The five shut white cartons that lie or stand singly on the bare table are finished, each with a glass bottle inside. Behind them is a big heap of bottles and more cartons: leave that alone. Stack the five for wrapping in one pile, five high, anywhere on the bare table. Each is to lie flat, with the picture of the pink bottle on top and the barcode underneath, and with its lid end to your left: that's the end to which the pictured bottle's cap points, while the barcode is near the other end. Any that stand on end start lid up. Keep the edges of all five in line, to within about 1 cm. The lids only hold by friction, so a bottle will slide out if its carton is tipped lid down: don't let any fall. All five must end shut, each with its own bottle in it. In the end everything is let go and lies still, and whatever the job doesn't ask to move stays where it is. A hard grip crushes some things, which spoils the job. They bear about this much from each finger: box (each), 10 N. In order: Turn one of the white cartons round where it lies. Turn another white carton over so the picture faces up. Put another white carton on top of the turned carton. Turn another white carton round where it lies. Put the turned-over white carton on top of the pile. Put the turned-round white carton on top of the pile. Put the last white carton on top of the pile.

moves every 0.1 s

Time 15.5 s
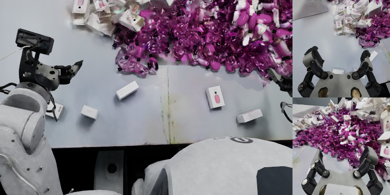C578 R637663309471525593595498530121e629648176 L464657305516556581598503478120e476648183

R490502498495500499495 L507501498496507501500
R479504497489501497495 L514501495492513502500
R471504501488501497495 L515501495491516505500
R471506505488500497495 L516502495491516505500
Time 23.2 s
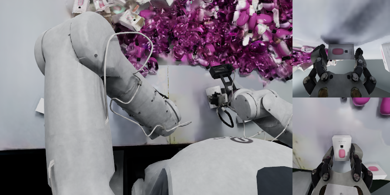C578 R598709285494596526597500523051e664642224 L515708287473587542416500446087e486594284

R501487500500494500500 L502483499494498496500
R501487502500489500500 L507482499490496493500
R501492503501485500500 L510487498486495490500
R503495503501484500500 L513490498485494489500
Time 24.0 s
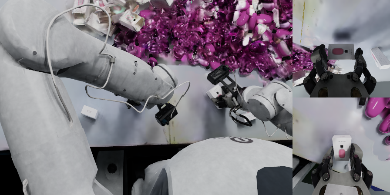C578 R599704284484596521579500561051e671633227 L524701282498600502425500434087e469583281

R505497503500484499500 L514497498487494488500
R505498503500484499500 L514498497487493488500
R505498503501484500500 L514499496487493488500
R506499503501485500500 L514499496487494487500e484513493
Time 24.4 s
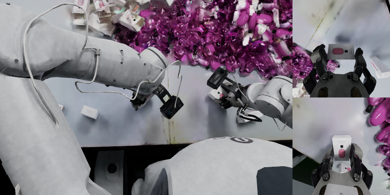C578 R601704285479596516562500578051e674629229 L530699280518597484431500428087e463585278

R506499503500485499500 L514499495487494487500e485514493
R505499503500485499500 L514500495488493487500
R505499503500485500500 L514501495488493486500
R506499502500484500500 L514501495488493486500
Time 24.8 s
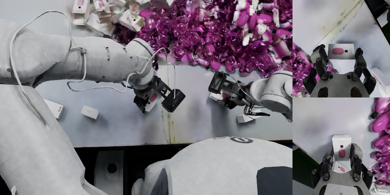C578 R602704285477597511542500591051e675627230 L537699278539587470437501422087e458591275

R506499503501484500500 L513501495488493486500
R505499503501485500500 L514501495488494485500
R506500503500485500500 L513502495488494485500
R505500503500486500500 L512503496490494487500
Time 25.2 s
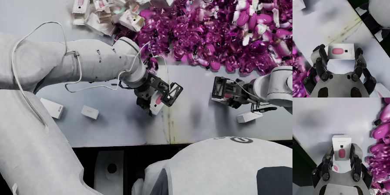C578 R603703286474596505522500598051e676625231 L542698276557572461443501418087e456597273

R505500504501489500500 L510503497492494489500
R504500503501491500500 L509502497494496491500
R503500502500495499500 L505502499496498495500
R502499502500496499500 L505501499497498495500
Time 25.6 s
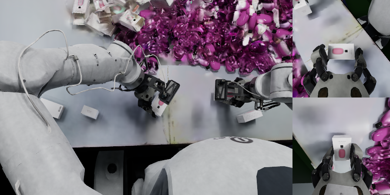C578 R605704286474597502509500600051e676624232 L545699275568561459448500415087e457603272

R500499502500494500500 L506500499497498494500
R500500502501494501500 L506501498496497494500
R500500503501494501500 L506501498496497494500
R502500501500494500500 L506501498496497494500
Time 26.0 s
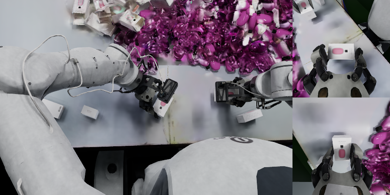C578 R605704286474597500499500600051e676624233 L547699274575552459451500413087e457607271

R502500502500497500500 L505501498498499496500
R500499502 L502501499
R500499502
hold
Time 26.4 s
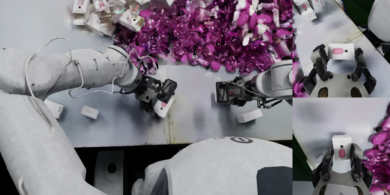C578 R606703287474597499497500600051e676624233 L548699274576550458452501412087e458608271

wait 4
R499503500 L501504500
R498507500 L501508500
R499509500 L500510500
R499509498 L499509500
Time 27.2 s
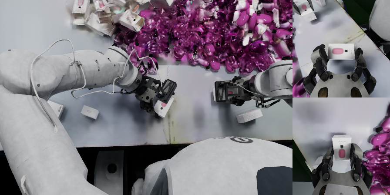C578 R605706287474596500498499600051e675625233 L548702274576549458452501412087e459610271

R500508498 L499507499
R500507498 L499506499
R500507499 L500507499
R499507499 L499507499
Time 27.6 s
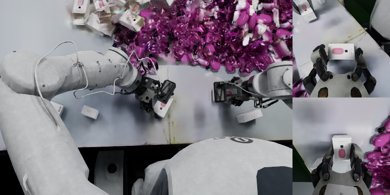C578 R606708288474596500498499600051e675626234 L548704274576549459452501412087e460611271

R499507498e500498504 L499507499
R500505498e502496504 L499505499
R503502500 L500502499
R503500501
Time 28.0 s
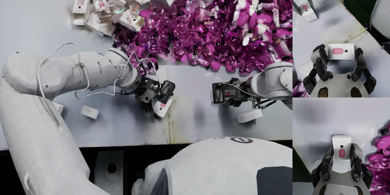C578 R605709287473596499497500600051e675626234 L548705274576549459452501412087e461612271

hold
hold
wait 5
R500500500501500500540 L499501499500501500514
R500500500501500500540 L499500499500501500513
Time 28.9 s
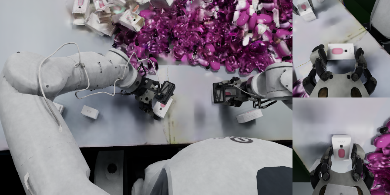C578 R606709287474597500498499600072e675625234 L548706274576550458451501413095e461612271

R499500499500500500540 L500499501500500500509
R499500499499500500539 L500498501
R499486499500500500527 L500485501
R499473501500500500513 L500472501
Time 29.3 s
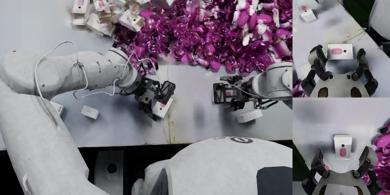C578 R605706286474597499498500600120e675624234 L548702273576550458451500413100e459610271

R502473502501507497500 L497471505501493502500
R505480501501514494500 L492478507503487505500
R507485495499516493500 L486485507503484506500
R509487494499516493500 L485488508503482506500
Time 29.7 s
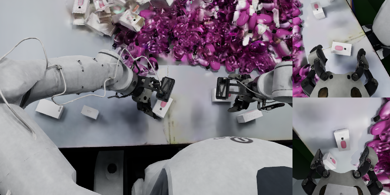C578 R608699286483598503517500598120e677622234 L544695277578557475469500405100e448603265

R511490493499516493500 L483492509503482506500e469492474
R512493491498516494500 L483493508502483506500e472494474
R513495490497516494500e504491501 L483494508501482506500
R513495490497517493500e503491503 L483495507501482507500
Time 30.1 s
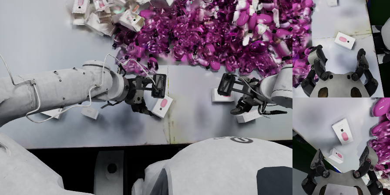C578 R613696282493600503541500591120e678620234 L536694280575566497495500400100e437599255

R514495491497517493500 L482496507500482507500
R513496491496516494500 L482495507500482507500
R514497491496516494500 L481496507499482507500
R513497491496517495500 L482496506499482507500
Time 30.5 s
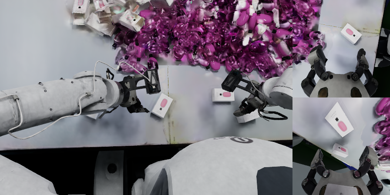C578 R619694278502600499562499578120e679618234 L528693283566574515522500402100e432596248

R513497490495517495500 L481497506499482507500
R514498490494517495500e503489506 L482496505498483506500
R515499492494517495500e504485508 L481497505497483506500
R516499493495517495500 L481497506497482507500e493501486
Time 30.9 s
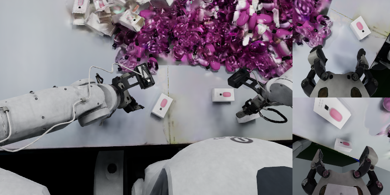C578 R624694274508599489580500560120e679615236 L519693286552581527546500411100e429595242

R516499493495517495500 L481497505497482507500e494502487
R515500491494517496500 L482498503496482505500
R516501492493517496500 L481499502496482505500
R516502491493518497500 L480499502495482506500
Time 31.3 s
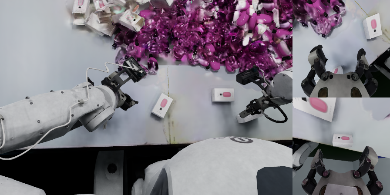C578 R628694270509597480591500542120e680611237 L512692287538586534566500425100e427595239

R510501496496511498500 L480499501495483505500
R504500500499503499500 L480498502495483505500
L479499501494482505500
Re501492505 L481499501494482504500
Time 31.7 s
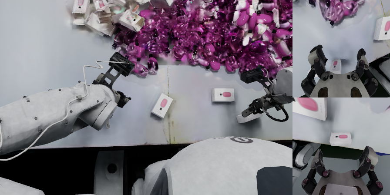C578 R631694269509597476594500533120e681610237 L502692287521592533585500447100e427594238

Re501491506 L480499500494482504500
R502499501 L480499499494482503500
L480499499494482503500e498503493
L479500499493482503500
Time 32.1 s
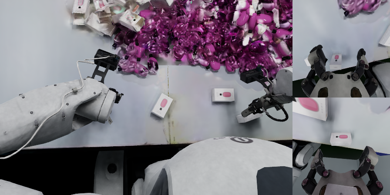C578 R631694269509597476594500533120e681608238 L494692286508596528596500471100e426595237

L479501498493482502500
L478501499493482502500
Re501491505 L478501498493482501500
Re501491506 L478500498493482501500
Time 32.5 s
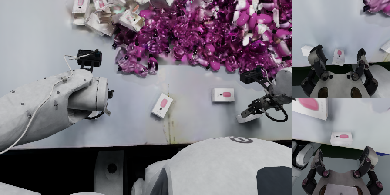C578 R630694269508597475594500533120e681607239 L487693285502598519600499494100e426595235

R502499502 L478501497493481501500
L478501497493481500500
L478501497493482500500
L477501497493482500500
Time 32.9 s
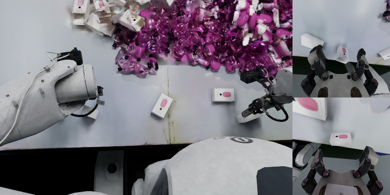C578 R631694269509597476594500533120e681606239 L477693282499600506597500523100e425594232

L478502496494482499500
Re500492505 L477502496494481498500
Re500491505 L478502495493481498500
L477502496493481498500
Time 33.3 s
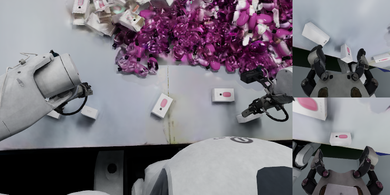C578 R631694269509597476594500533120e681604240 L469694279503600496588500548100e424593228

L478502495494482497500
L477503495494481497500
L478503494494481496500
L477503495495482496500
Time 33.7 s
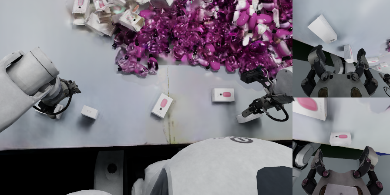C578 R631694269509597476594500533120e681604241 L461695276512599488572500570100e423591224

L477504495495482496500
Re500492505 L478504495495482495500
Re500492506 L485503497498489498500
L487503497498490498500
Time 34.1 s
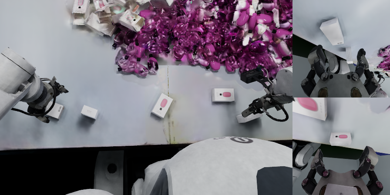C578 R631694270509597476594500533120e681602242 L455696274520597486556500583100e422589221

L489503497498489496500
L485504497498489497500
L490503497498493499500
L493503498498495499500
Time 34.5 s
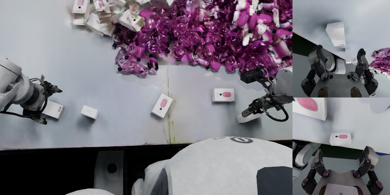C578 R631694269509597476594500533120e681602242 L451697273525596487546500589100e422589220

L493503498499494498500
Re499492505 L493503498499494498500
Re499492505 L492503498498495498500
L494503499499495498500
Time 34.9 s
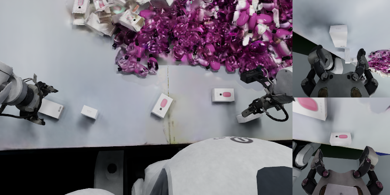C578 R631694270509597476594500533120e681600243 L449698273530595488538500592100e422589220

L494503499499494498500
L494502498499495499500
L496501498
L498501499
